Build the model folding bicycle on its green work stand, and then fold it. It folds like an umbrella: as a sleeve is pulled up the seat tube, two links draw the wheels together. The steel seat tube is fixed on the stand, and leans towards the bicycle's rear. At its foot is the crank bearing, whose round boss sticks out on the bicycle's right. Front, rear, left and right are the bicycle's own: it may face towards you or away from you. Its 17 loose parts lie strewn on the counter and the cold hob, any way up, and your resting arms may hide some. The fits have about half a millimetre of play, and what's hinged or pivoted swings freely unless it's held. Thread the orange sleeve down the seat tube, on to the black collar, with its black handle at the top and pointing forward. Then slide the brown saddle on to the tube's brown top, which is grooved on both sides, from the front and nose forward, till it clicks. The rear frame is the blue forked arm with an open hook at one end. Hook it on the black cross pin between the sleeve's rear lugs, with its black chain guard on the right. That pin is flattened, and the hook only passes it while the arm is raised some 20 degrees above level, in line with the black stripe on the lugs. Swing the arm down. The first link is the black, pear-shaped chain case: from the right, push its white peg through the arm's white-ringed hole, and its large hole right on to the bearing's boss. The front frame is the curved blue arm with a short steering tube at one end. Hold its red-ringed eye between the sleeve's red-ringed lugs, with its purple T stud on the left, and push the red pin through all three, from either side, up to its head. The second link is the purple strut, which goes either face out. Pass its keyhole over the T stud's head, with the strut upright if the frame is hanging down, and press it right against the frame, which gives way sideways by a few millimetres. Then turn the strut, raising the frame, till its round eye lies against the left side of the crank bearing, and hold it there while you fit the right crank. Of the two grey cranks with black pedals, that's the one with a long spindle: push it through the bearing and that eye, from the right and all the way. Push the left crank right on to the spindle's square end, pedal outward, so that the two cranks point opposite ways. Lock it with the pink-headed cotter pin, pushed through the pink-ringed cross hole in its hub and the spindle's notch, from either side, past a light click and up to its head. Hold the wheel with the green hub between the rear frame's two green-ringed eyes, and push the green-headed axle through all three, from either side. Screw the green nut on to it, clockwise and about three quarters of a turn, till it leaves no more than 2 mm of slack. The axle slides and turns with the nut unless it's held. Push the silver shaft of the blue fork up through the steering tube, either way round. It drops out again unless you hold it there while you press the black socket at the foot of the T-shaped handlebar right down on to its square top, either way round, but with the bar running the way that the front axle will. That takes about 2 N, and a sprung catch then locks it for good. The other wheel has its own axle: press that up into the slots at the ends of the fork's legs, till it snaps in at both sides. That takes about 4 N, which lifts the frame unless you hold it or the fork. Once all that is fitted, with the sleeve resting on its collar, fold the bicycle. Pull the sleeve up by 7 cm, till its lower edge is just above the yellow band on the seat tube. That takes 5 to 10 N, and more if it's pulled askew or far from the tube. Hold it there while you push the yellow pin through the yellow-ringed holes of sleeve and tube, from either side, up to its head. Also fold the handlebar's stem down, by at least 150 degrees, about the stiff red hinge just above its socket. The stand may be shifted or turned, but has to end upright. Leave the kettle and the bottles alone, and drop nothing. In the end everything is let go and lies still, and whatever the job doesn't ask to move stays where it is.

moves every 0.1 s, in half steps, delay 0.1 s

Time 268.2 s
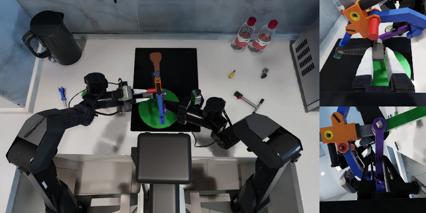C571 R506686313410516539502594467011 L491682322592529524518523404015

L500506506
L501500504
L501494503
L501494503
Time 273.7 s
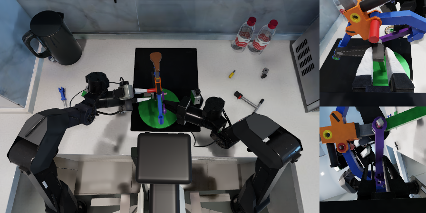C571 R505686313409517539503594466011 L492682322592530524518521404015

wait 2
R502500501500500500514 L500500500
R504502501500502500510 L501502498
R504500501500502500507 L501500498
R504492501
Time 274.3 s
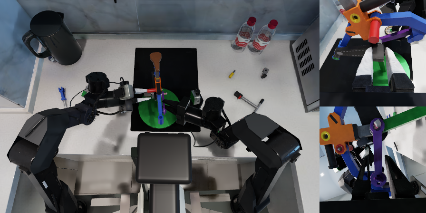C571 R505687313410517539503594466021 L493682322592530524518522404015

R511488497
R518488495
R532490500504502499500
R544494508506504495500
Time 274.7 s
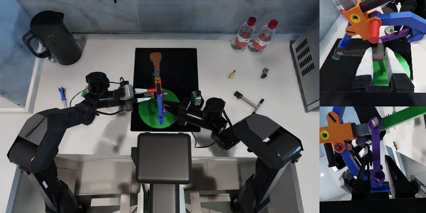C571 R506687312410518539503594465021 L493682322592530524518522404015

R555510538509512486500
R561522565511518478500
R570534598512524468513
R575544616513526460513
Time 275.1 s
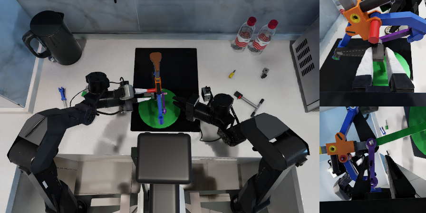C571 R516691320416527547513594469023 L493682322592530524518522404015

R586550620511526457507
R595548616509524457500
R609546608506522454500
R615542599504520453500
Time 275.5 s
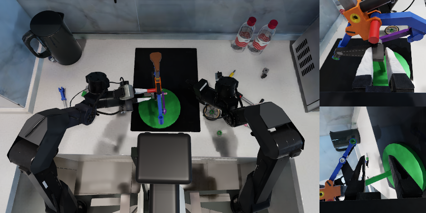C571 R533703342437547561538588472033 L493682322592530524518522404015

R627538589502518453500
R635536578501516452500
R643532564496516453500
R646528555492514453500
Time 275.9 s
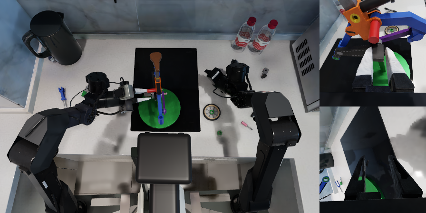C571 R557712358463565567563570467033 L493682322592530524518522404015

R652524542488510452500
R656520531487508454500
R659514515482508457500
R661510503480508456500
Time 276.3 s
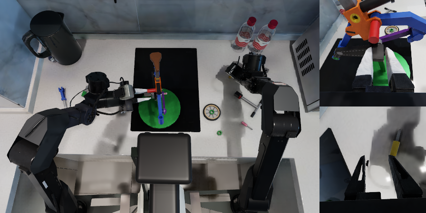C571 R586719364491579560581541458033 L493682322592530524518522404015

R654502492479504460500
R642498482477502466500
R614494479481504473500
R588492482485504481500
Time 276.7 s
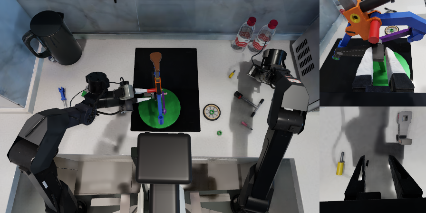C571 R614722361515588546587510452033 L493682322592530524518522404015

R549490490493500489500
R526490498
R510490501
R506490502
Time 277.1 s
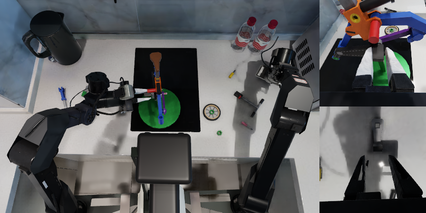C571 R622721359521589541588501452033 L493682322592530524518522404015

R506492502
R506492502
R506492502
R504492501
R504492501
R503492503
R503492503
R503492503
R503492503
R504492501
R502492501
R502494501
R501496503
R499496502
R500496500
R500496500
R501496503
R501496503
R500496500
R500494500
R499494502
R501496503
R499496502
R499494502
R500494500
R502496501
R501496503
R500496500
R501506509 L498500499
R501518517 L496498499
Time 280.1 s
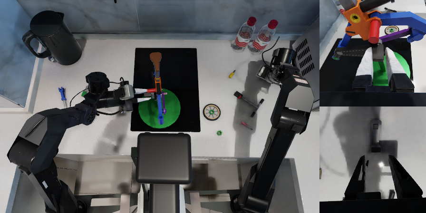C571 R623721359522589541587501451033 L493682322592530524518522404015

R504536527
R506550529
R509546526501502498500
R509538519
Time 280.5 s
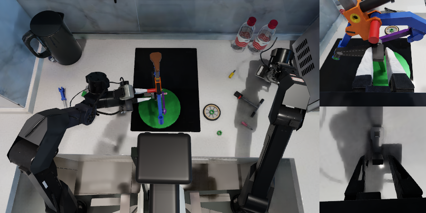C571 R625728363522589541587501451033 L493682322592530524518522404015

R503520516
R500508513
R499500508
R499498504
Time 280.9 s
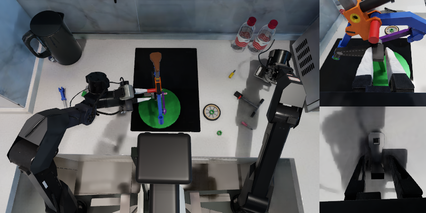C571 R626733365523588540587500450033 L493682322592530524518522404015

R497498503502498501468
R497498503502500501468
R497498501502500501482
R497498501500500500485
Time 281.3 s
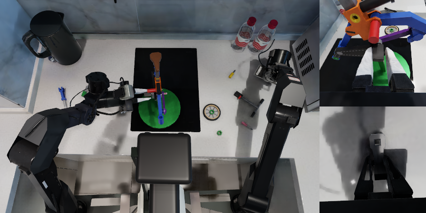C571 R626732366523588541587500450016 L493682322592530524518522404015

R497498501500500500485
R497498501500500500485
hold
hold
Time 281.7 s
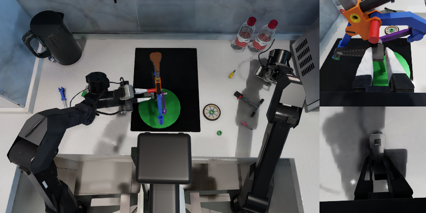C571 R626732366523588541587500450016 L493682322592530524518521404015

R496498501
R496498501
R496498501
R497498501
R497498501
R496498501
R497496501
R497498501
R497498503
R497498503
R496498501
R496498501
R496498501
R497498501
R496498501
R496498501
R496498501
R497498501
R496498501
R496498501
R497498501
R496498501
R496498501
R496488501 L502502501
R496482501 L503504499
R486470498499494502490 L503504499
R480454498499488502490 L503504499
R457446489496468501490 L503504499
R441450481491452501490 L503504499
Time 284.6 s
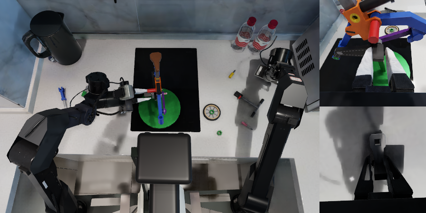C571 R624728364520589540590499456016 L493682322592530524518522404015

R415466465489432503490 L503504499
R399480455488416505490 L503504499
R390484444492410506490 L503504499
R389484440495408509490 L503504499
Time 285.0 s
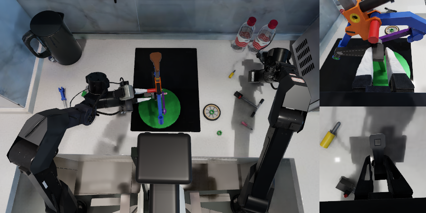C571 R608723357498593538600499508016 L493682322592530524518522404015

R391488434503408509490 L502504501
R393492433507410511490
R407498437509424511490 L502504501
R422500448511436512490
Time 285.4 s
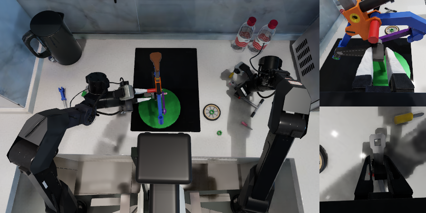C571 R587722345470591529574503567016 L493682322592530524518522404015

R448502465508458509490
R467500479505476506490
R483496493506488502490
R492494498
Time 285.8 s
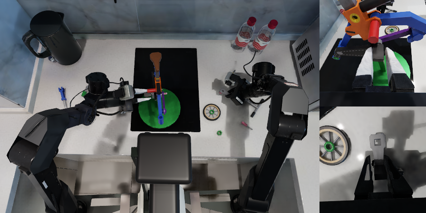C571 R578723338458588523553503585016 L493682322592530524518522404015

R496494501
R496494501
R496494501
R496494501
R496496501
R496496501
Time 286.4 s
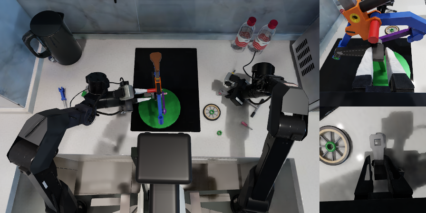C571 R577723338458588523552502585016 L493682322592530524518522404015

R497496501
R497496501
R497496501
R497496501
R497496501
R497496501
R497496501
R497496501
R497496501
R497496501
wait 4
R497514501 L498500499
R496530501498500499490 L498498499
R494546500
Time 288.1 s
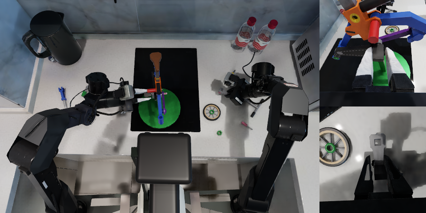C571 R577723339458587525552500586016 L493682322592530525518522404015

R494556498494500498490
R497546495494502498490
R499530496
R501516496
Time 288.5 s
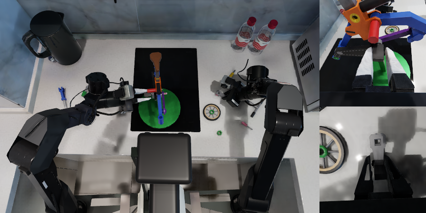C571 R576730339458588523552502586016 L493682322592530525518522404015

R503508499
R501506498
R501504498
R501504498
R503504499
R503504499
R501504498
R501504498
R503504499
R503504499
R503504499
R503504499
R501504498
R501504498
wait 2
R500502500498500499514 L499500502
R500500500500500500514 L497498503
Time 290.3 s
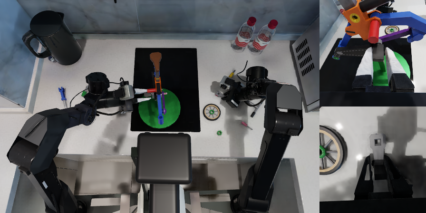C571 R576731339459588523552502585016 L493682322592530524518522404015

R500498500500500500511
R502496501 L497498503
R506490500
R509484499
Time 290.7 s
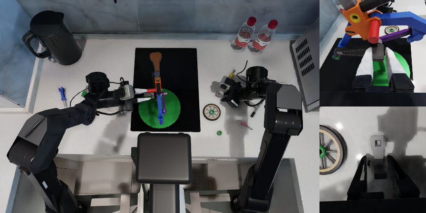C571 R576731339459588523552502585028 L493682322592530524518521404015

R512476495
R516466495
R520462496500506500500
R520464496496510501500
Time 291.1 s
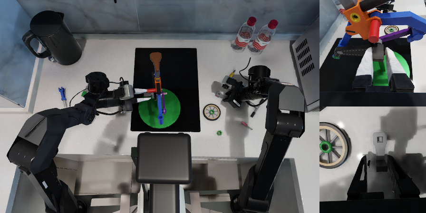C571 R577728337459589522552503585028 L492682322592530524518521404015

R513472498489522501500
R508478501485530501500
R503484503477542499500
R503490505471554499500
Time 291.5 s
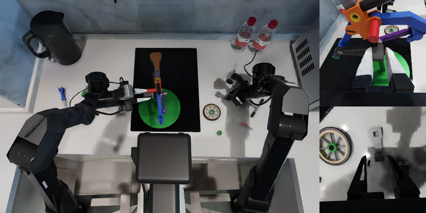C571 R580723336462590520567512573028 L492682322592530524518521404015

R496490505469562499500
R495492503465568497500
R495490503466576495500
R497486503468582494500
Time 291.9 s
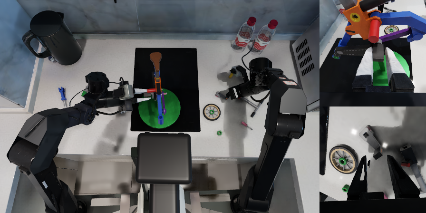C571 R580721337472595514593523527028 L492682322592530524518521404015

R496484501473578492500
R496484501476574490500
R494488500483556493500
R496490501489538494500
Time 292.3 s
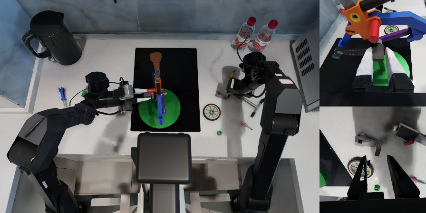C571 R580718337484598508593518468028 L492682322592530524518521404015

R498494499495520496500
R499498502498506499500
hold
hold
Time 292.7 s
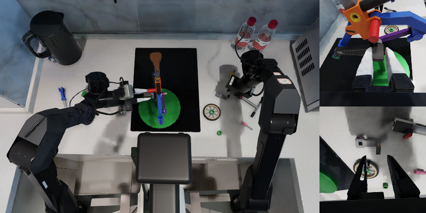C571 R580717337487599506588514455028 L492682322592530524518521404015

hold
hold
R498514499
R496528499500502500500
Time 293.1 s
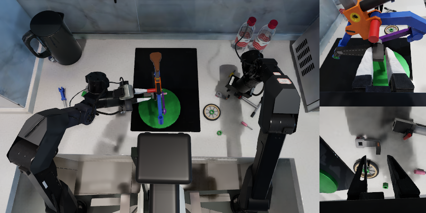C571 R580717337487599506588514455028 L492682322592530524518521404015

R492548498498504499500
R489562496498504499500
R490556497
R493546496
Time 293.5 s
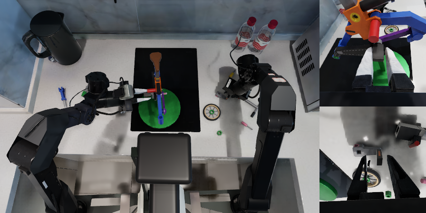C571 R579724337487599507587515453028 L492682322592530524518521404015

R494528498
R496518501
R497508501
hold
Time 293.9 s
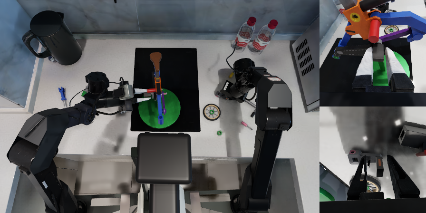C571 R578731337487599506587514452028 L492682322592530524518521404015

R498500499500500500472
R498500499500500500472
R498500499500500500486
R498500499500500500493
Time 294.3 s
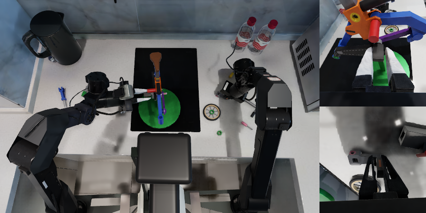C571 R578731337487599506587514452008 L492682322592530524518521404015

R498500499500500500493
R498500499501500498493
hold
hold
hold
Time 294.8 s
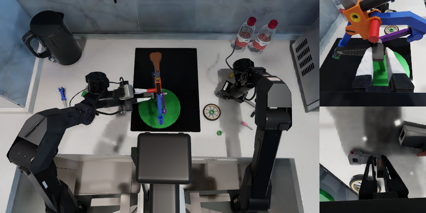C571 R578731337488599506587514452009 L492682322592530524518521404015

hold
R500492500
R500484500 L501500498
R494470505503498505493
R488460513506498508493
R460458527515498519493
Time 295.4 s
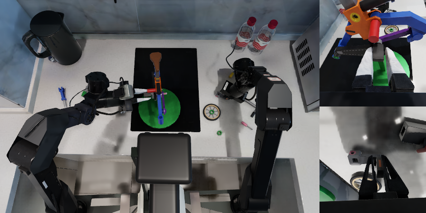C571 R577729337486599506587515452009 L492682322592530524518521404015

R435466538520496529493
R399482548527488546493
R375492551531484560493
R363484536531478567493
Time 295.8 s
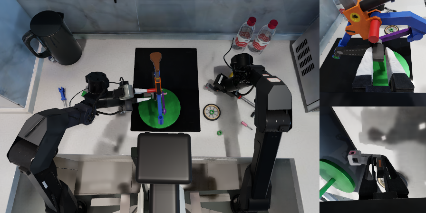C571 R561723345460589520581545461009 L492682322592530524518521404015

R359476522530472570493
R363460496531464573493
R367448477531458573493
R389440448528454570493
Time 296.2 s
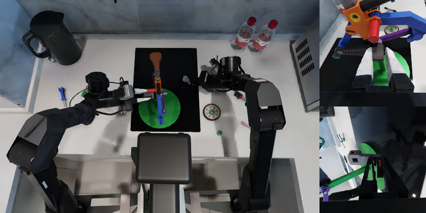C571 R533715348417551522551586492009 L492682322592530524518521404015

R407438431528450565493
R438450426522456551493
R457460430518460541493
R476474448512472527493
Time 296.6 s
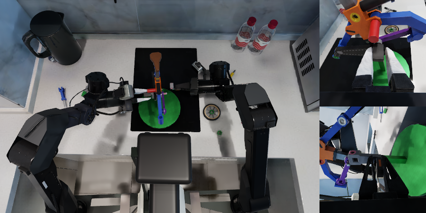C571 R516703335400509497508598518009 L492682322592530524518521404015

R487488467508484515493
R497494484504492508493
R500498494
hold
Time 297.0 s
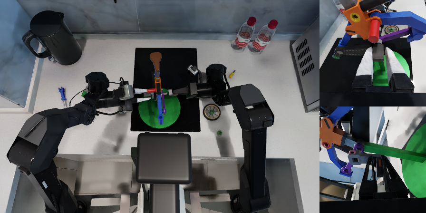C571 R514700329401499486496597523009 L492682322592530524518521404015

hold
R498500499
R497500497500498500493
R494502498
R492500499
R494496500
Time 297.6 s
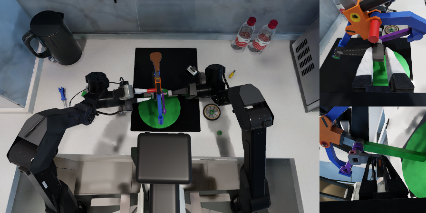C571 R513700329401499485496597522009 L492682322592530524518521404015

R496496501
hold
R499502504
R497500501
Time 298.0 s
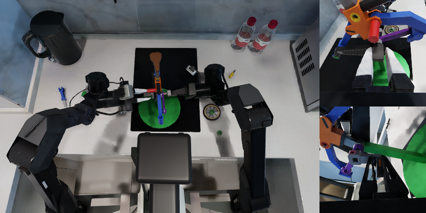C571 R512700329401499485495597522009 L492682322592530524518521404015

R499500497
R499498497
R499496497
R497498501
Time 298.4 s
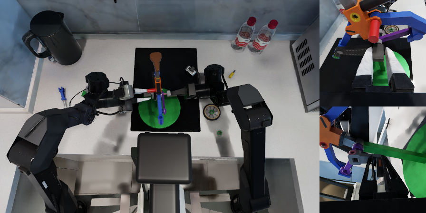C571 R512700328401499485495597522009 L492682322592530524518521404015

hold
R496500501
R496502499
R496498499
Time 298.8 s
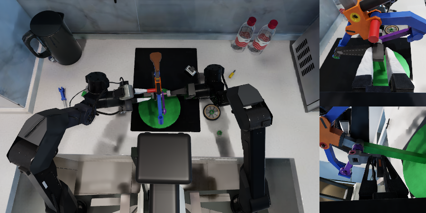C571 R512700329401499485496597523009 L492682322592530524518521404015

R499496497
R492498499
R487500500
R487500500
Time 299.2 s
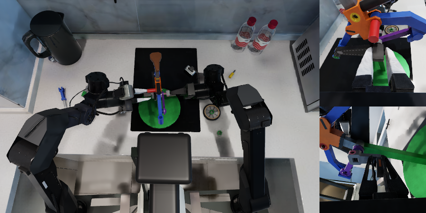C571 R511700329401499485496597522009 L492682322592530524518521404015

R487500500
R486500498
R490500499
hold
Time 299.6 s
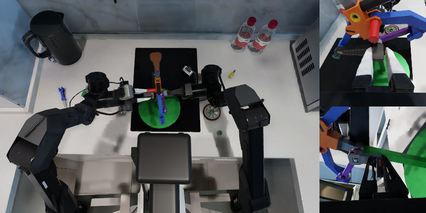C571 R509700328401499485495597523009 L492682322592530524518521404015

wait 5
R500500500
hold
hold
hold
R502500501500500500514
R505500504500502500510
R507500504500502500507
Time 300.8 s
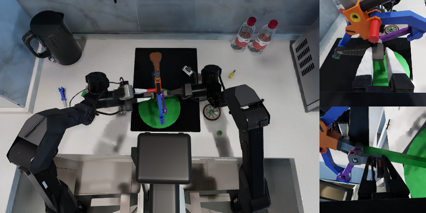C571 R508700328401499485495597523014 L492682322592530524518521404015

R511500506
R515500505
R520498504
R527498507
